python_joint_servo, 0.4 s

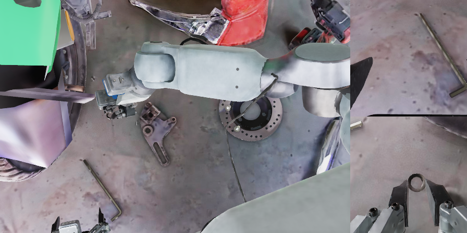R joints -19 82 -53 55 15 -25 -36, 432 133 59, 1 47 -88, 100 -3 0, 20. L joints 113 -43 -11 -105 -36 -6 -19, 211 283 101, 70 -11 -71, -15 -99 0, 100. Camera 117 67 1201, 21 -8 -97, -35 -94 0
right.servo_j([-0.330, 1.423, -0.922, 0.954, 0.270, -0.441, -0.632])
right.gripper.move(0.020)
left.servo_j([1.967, -0.748, -0.192, -1.833, -0.622, -0.106, -0.326])
left.gripper.move(0.100)

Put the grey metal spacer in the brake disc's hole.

right.servo_j([-0.345, 1.378, -0.912, 1.013, 0.285, -0.466, -0.600])
right.gripper.move(0.006)
left.gripper.move(0.101)
